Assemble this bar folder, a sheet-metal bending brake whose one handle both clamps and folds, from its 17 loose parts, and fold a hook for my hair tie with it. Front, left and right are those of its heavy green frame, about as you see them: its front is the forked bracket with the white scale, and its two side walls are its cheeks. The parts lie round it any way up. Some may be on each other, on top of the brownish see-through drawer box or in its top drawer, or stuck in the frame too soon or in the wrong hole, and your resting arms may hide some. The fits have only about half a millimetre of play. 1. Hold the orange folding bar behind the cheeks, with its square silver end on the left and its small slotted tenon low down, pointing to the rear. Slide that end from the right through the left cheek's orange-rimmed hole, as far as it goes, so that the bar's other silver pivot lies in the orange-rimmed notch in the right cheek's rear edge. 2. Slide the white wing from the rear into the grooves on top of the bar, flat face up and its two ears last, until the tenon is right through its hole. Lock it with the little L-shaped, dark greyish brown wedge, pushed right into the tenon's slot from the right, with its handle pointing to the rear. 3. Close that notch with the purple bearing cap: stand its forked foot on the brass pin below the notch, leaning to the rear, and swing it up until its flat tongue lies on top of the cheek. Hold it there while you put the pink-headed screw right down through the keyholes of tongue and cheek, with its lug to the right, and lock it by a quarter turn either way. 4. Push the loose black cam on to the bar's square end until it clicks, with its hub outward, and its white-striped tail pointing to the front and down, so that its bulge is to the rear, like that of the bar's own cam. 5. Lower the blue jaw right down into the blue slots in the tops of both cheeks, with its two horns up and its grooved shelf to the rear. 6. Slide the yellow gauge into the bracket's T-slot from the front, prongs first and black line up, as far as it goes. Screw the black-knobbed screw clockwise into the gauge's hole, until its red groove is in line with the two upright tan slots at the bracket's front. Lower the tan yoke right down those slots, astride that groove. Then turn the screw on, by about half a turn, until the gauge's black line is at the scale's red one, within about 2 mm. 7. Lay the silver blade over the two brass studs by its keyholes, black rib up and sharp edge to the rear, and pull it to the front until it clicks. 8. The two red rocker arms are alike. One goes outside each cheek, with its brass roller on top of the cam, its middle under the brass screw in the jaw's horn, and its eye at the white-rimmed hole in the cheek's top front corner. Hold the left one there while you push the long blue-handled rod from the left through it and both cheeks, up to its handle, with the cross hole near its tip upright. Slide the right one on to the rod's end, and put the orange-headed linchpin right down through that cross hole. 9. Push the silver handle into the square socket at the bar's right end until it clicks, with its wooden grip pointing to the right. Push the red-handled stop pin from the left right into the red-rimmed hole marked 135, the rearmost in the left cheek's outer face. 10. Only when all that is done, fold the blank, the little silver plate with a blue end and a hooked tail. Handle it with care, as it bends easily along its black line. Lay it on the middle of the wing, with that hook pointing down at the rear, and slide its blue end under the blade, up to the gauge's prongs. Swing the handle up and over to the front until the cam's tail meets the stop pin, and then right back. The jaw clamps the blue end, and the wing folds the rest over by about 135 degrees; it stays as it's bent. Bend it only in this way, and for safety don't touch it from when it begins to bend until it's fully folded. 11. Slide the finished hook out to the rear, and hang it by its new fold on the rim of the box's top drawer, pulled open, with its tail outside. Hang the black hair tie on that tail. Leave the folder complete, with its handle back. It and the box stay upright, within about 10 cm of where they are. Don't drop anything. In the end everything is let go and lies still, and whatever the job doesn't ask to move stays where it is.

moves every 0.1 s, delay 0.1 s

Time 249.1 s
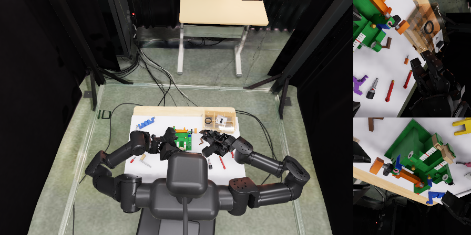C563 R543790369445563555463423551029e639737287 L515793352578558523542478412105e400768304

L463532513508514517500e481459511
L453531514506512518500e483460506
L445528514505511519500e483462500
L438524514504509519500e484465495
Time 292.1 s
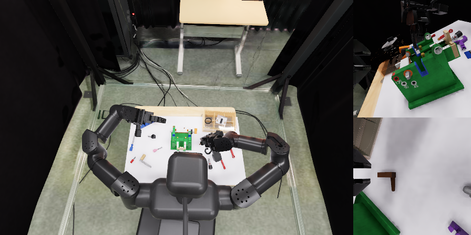C563 R549820373480587546408499460013e625730316 L485789391589545502459579546015e402741324

hold
R497510506501499500514
R496520510501499500514
R496524509500500499511
R496523508
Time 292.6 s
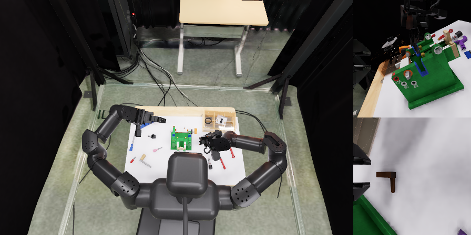C563 R548824376479586547408500460025e623732318 L485789391589545502459579546015e402741324

R496518507
R498515505
R499510503
R499507502
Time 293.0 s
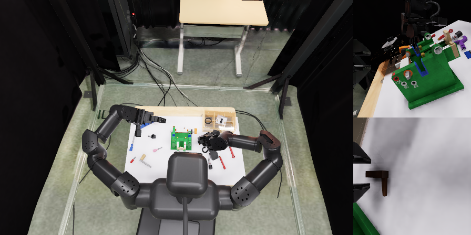C563 R547831379480586547408500460027e620735321 L485789391589545502459579546015e402741324

R500504501
R500502500
R500501499500500500472
R500501499500500500472
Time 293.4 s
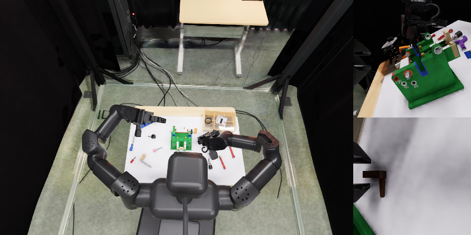C563 R547831379480586547408500460022e619735322 L485789391589545502459579546015e402741324

R500501499500499500482
R500501499500499500492
R501501499499500500492
R501501499499500500492
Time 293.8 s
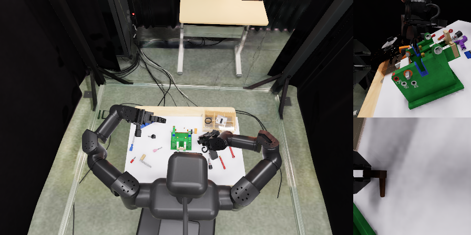C563 R546831379479586547409500460009e619735322 L485789391589545502459579546015e402741324

R501496499
R501490499
R501486500
R500484501
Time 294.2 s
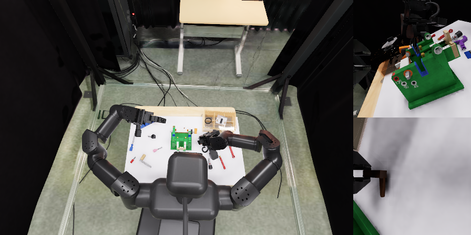C563 R546829379479586546409500459009e620733321 L485789391589545502459579546015e402741324

R500469501
R500455501
R500445504
R500445504
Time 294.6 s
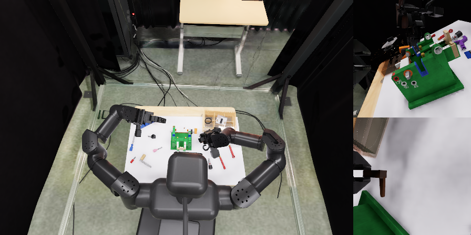C563 R547815378480587545408499460009e622727319 L485789391589545502459579546015e402741324

R500446504
R499446504
R500465503
R500485503
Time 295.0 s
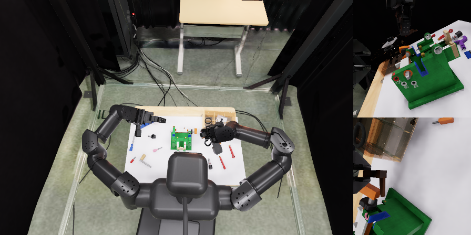C563 R546798378479587546409499460009e624720317 L485789391589545502459579546015e402741324

hold
hold
R493502515503502499492e491505510
R472506547508508499492e469519532
R448511564510512501492e449534545
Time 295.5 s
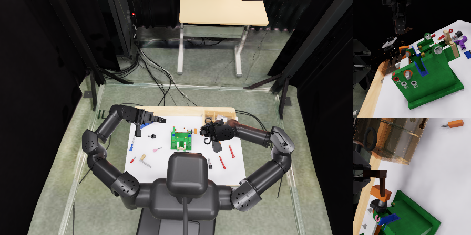C563 R545796384482584550407503463009e622721319 L485789391589545502459579546015e402741324

R448513547507510503492e453535536
R472511518502505503492e477520515
R493505503
hold
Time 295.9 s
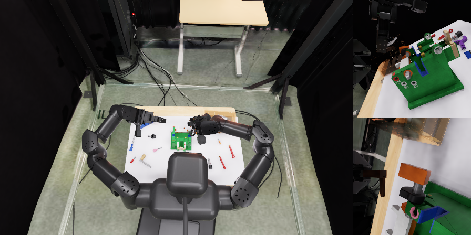C563 R530800400486579559404503473009e608730331 L485789391589545502459579546015e402741324

hold
hold
R499508502498505501492e494507503
R497528504493517502492e483522508
R496547499488526502492e472535510
